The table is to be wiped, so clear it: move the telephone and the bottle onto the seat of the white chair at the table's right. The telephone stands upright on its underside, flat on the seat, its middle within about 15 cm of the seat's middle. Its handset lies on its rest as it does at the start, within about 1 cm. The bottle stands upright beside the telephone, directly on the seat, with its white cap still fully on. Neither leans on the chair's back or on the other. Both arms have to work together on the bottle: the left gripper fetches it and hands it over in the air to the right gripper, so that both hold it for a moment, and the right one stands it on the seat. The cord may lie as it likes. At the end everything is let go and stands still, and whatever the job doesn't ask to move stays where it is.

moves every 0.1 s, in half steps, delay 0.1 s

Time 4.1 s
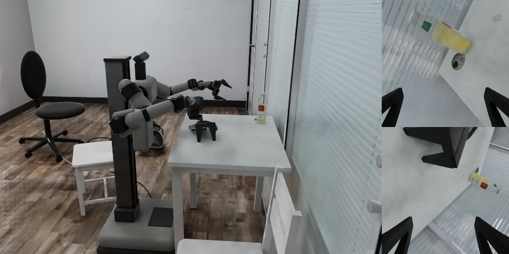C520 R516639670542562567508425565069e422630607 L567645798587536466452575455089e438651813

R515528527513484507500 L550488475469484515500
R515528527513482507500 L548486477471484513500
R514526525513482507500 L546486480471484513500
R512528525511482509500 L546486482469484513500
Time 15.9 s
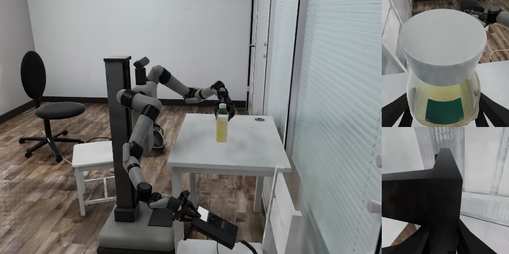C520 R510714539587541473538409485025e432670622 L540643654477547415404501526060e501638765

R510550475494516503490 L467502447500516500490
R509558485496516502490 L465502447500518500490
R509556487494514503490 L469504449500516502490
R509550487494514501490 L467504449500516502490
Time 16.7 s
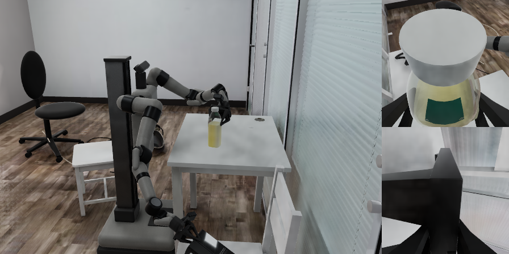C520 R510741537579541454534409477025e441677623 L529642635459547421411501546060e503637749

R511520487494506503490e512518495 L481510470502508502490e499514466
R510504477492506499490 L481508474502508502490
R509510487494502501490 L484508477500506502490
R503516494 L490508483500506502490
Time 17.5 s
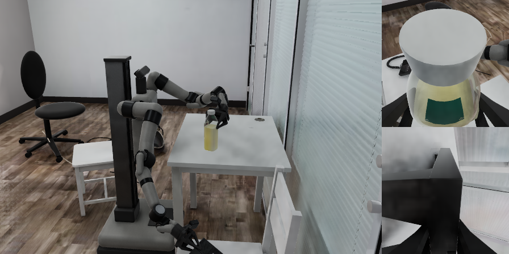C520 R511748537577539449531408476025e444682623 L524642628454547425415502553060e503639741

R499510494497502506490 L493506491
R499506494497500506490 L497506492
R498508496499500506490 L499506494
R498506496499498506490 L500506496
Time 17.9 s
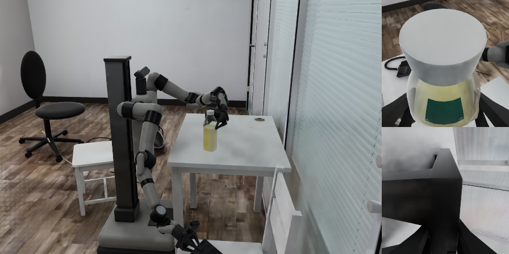C520 R511749536576538448530408476025e445683623 L524642627452547426416501555060e503639739

R498506496499498506490 L500504496
R498506496499498506490 L500506496
R498506496497498506490 L500506496
R496508496 L500504498
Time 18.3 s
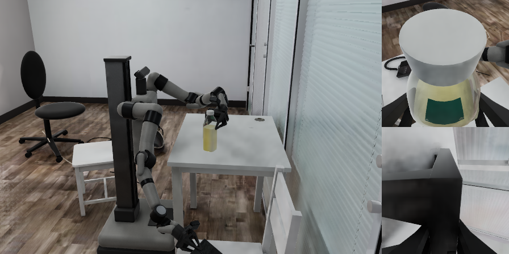C520 R511749536576539448531408477025e445682622 L523642627452547426416501555060e503639739

R496508496 L500506500
R498506498 L502506500
R498504498
R498504498
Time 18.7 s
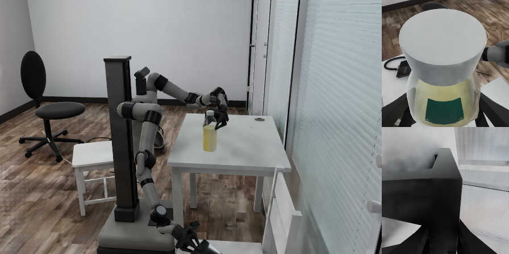C520 R511749536576539448532408477025e445682622 L523643627452547426416501555060e503639739

R498504500
R498504500
R498504500
R498506502
R498506502502500502540
R500504502502500500540
R500500502500500498540
R503502506500498500520
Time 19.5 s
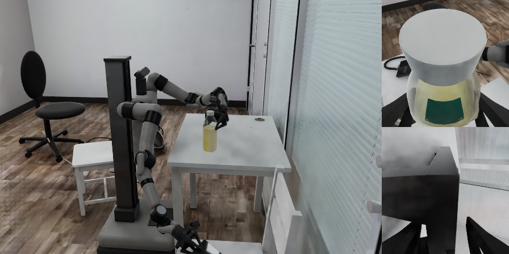C520 R511748535575540447532408477064e445682622 L523643627452547426416501554060e503639739

R500504502500498500505
R496510504
R498508504
hold
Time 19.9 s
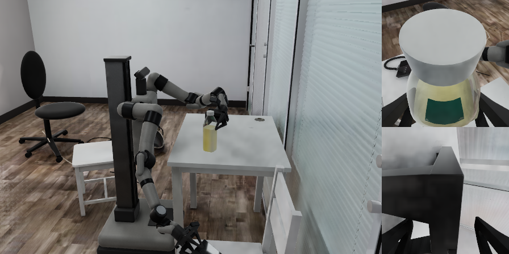C520 R511749535575540447533408477068e442684623 L523643627452547426416501554060e503639739

R487490511
R470482521
R436478550507498505521e357586578
R420480570515496507521
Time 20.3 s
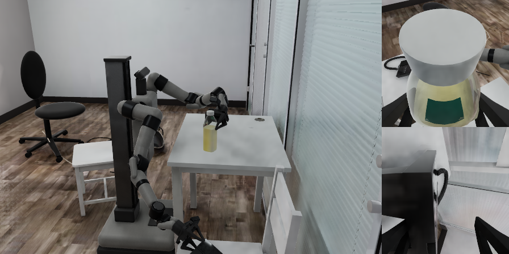C520 R508742539577539449532408478077e430692630 L524643627452547426416501554060e503639739

R454448570525490506512
R494424567535484507500
R524404566536478503500
R526406562534480503500
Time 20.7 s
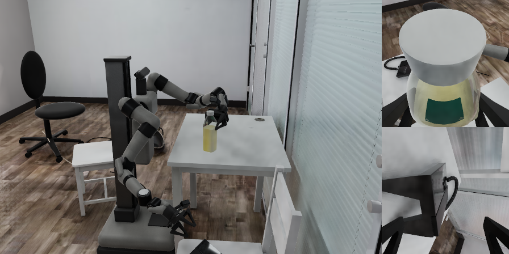C520 R504726552579550466537416462088e414698639 L523643626452547426416501555060e503639739

R522414560537480505500
R520414558539482504500
R521408552536482503500
R529400555534480501500
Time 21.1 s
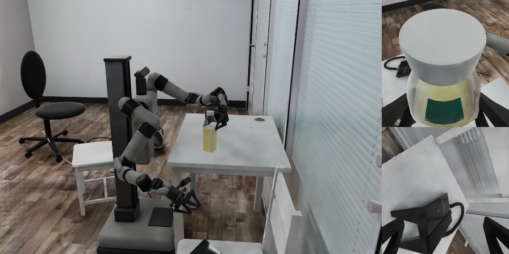C520 R507709564581559492546430446088e414697638 L523643626452547426416501555060e503639739

R529396555534480503500
R527398556534482503500
R525402556534482503500
R521408556534480503500e501462452
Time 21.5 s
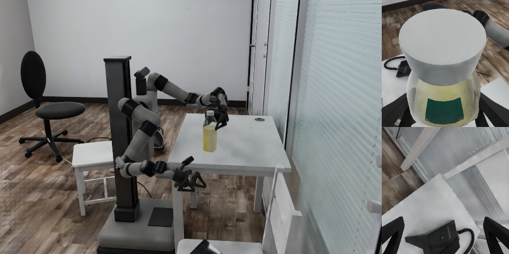C520 R513689576579559518555446436088e418693632 L523643626452547426416501555060e503639739

R513420557534480503500e489458451
R505432558533480505500
R502450560535480507500
R499450556535482505500e495472472
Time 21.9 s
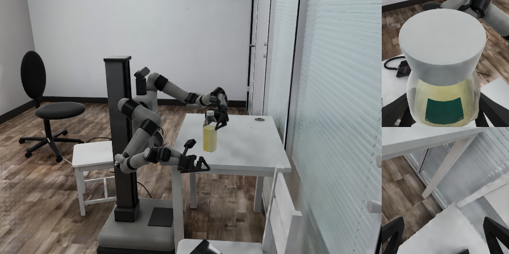C520 R514676587573553543565464433088e418687625 L523643626452547426416501555060e503639739

R501442558532482503500e489466469
R499448556531482505500
R497456558535482505500
R497454558535480505500e496476480
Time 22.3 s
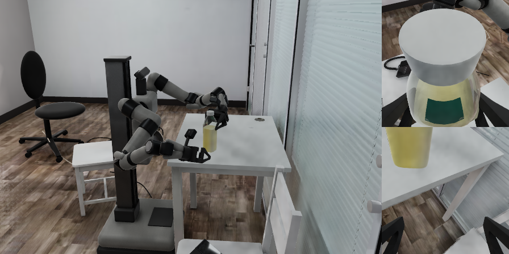C520 R514664598566541562573482434088e418682621 L523643626452547426416501555060e503639739

R500448560532480503500e494470476
R501454554531484505500
R511472555526490504500
R524484564518490502500e495488490
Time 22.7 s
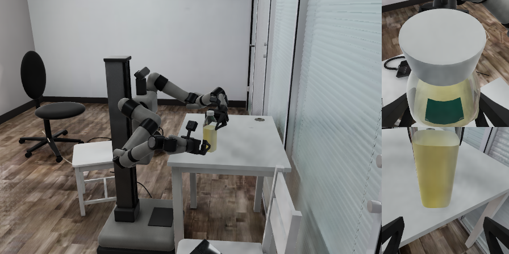C520 R514655610558527577581496441088e418678618 L523643626452547426416501555060e503639739

R529490568514490501500e493484487
R527506556506496503500
R527518548
R524518538
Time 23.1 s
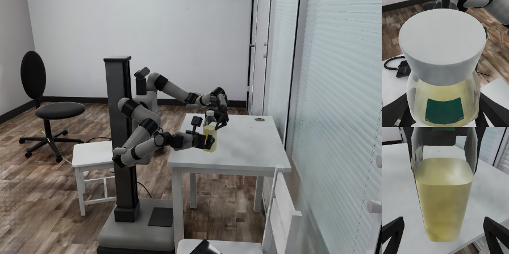C520 R520654622555523580583498444088e418677617 L523643626452547426416501555060e503639739

R519512530
R514508525e497490492
R512504521e497488490
R509508513
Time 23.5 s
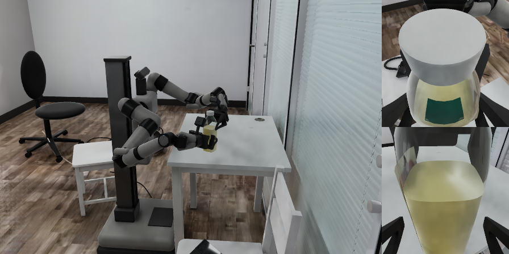C520 R524655627555522580583499443088e418677617 L523643626452547426416501555060e503639739

R507506513
R509506515
R510506517
R509506515
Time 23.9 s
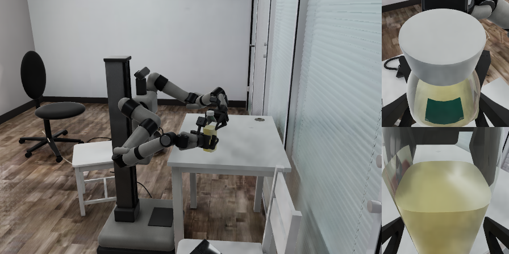C520 R525657628555523580582500443088e418676616 L523643626452547426416501555060e503639739

R507502513
R505500510502498500460
R503498506502498500460
R502500504500498500460
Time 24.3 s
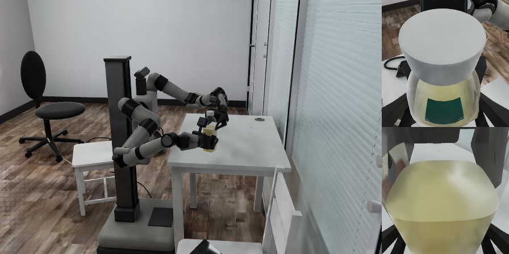C520 R526657630555523580583500444061e419676616 L523643626452547426416500555060e503639739

R502500504500498500460
R502498504500498500460
R500498504500498500460
hold
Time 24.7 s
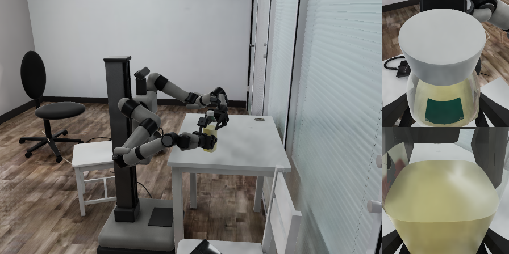C520 R526657630555523581583500444060e419676616 L524643627452547426416500554060e503639739

hold
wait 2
L498502500502502500532
L498502500502502500532
L498502498500502498528
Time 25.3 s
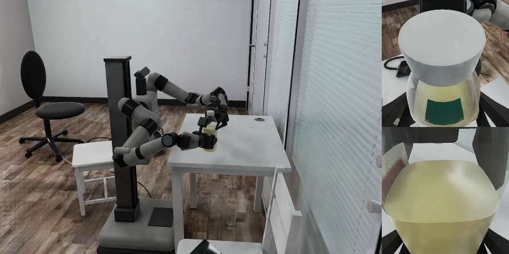C520 R526658631554523581583501445060e419676616 L523642626451547426417501555082e503639738

L502504502500500500508
L504506504
L504506504
L502506502
R492502479500504498490 L512494517
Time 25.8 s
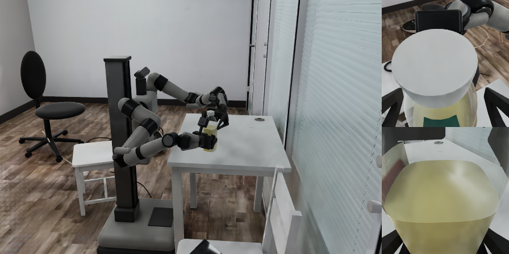C520 R526657631554523581583501445060e418676616 L522641626451546426417502556089e503639739

R482504462500508500490 L521484532
R476512440500518500490 L535472547
R479522430502526502490 L535468553
R483528423502534504490 L531468547
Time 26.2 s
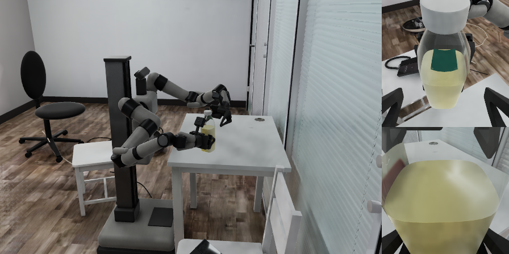C520 R522656622561522576578499438060e416678618 L528637634451546426417500556089e504637742

R486530421502540504490 L526474540
R488528419502544502490 L516482525
R488530421502542502490 L509490515
R487530423502542502490 L503496506
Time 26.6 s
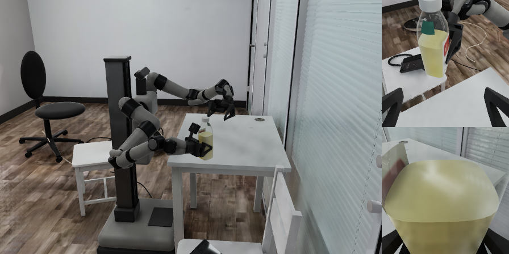C520 R520660607580521556558500418060e411682623 L531634639451547426417501556089e504635745

R487528425500542502490 L502498504
R489538429500540502490
R492548434500538502490 Le499488506
R497564448500532502490 Le499486506
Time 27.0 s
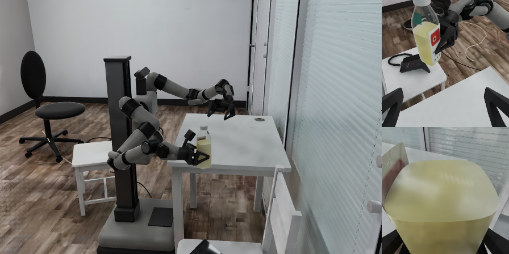C520 R518665592592521532533500405060e409687628 L531633640450545426417501556089e504634746

R502576462500528502490 L504502502
R505578469500524502490 L502504498
R503574470500524500490 L502504498
R503572466498524500490
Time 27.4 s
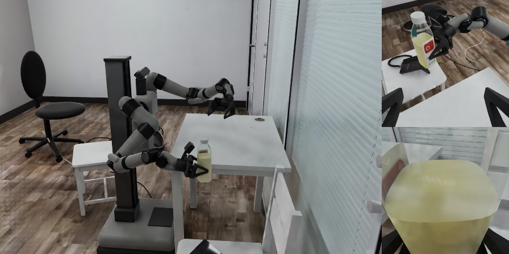C520 R519678585596522515515501401060e407691633 L531632640451546426417501556089e504633746

R501576468500524500490
R501576466500524500490
R501576464500526500490
R501574464500526502490
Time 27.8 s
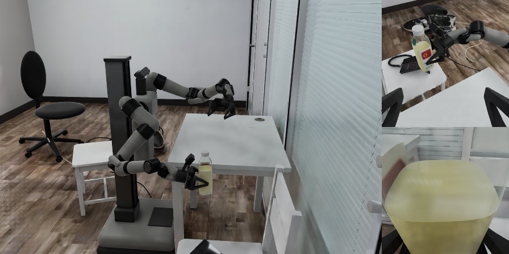C520 R520693579598522499498501400060e407695638 L532633640451546426417501556089e504633746

R501572466500524502490 Le498490504
R505568467498524500490 Le498488504
R507566467498524498490
R505566469498524498490
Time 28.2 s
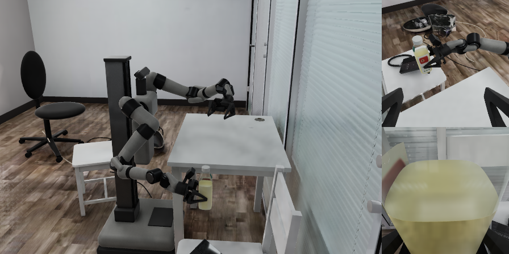C520 R520707572596523482481502402060e410699642 L531633640451546426417501556089e504632747

R505566469498522498490
R505564469498522498490
R506566479498516500490
R505568489498510500490
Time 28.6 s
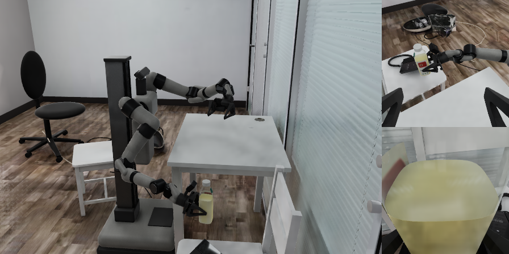C520 R521721567592523469467502406060e414701645 L531633640451546426417501556089e504631747

R503568492498506500490
R503568494
R504570500
R504570504
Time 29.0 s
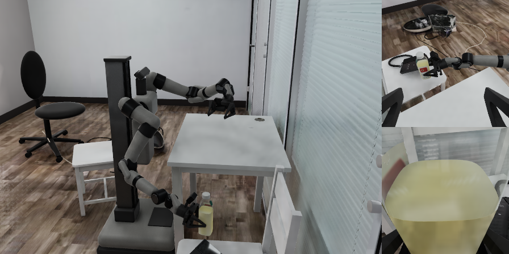C520 R520736565591523465463502407060e419703645 L532633640451546426417501556089e504631747

R507570505
R509570505
R509560505 Le498490504
R509542507 Le498490504
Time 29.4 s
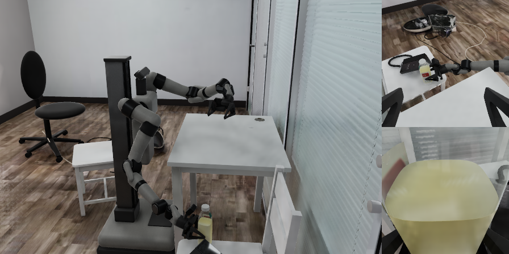C520 R520751565590524464463502407060e425703645 L531633640450546426417501556089e504631747

R511528507
R511510505496498498522
R509502507498498500522
R505502508498498500520
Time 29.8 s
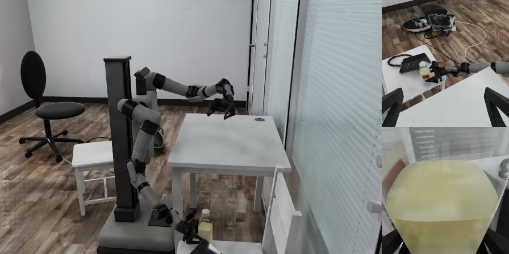C520 R521753565591522464463501407077e429702644 L531633640451546427417501556089e504630747

R501512508
R495516509
R495518509
R495516509
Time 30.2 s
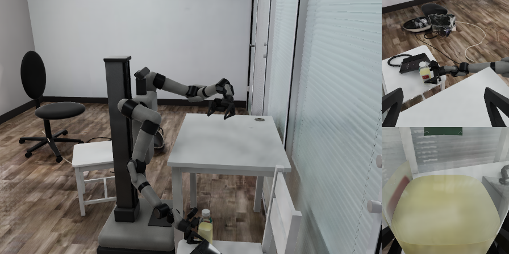C520 R522751564591521464464501407080e428703645 L531633640451546426417501556089e504630747

R471506517
R446498523
R428488521
R429480517
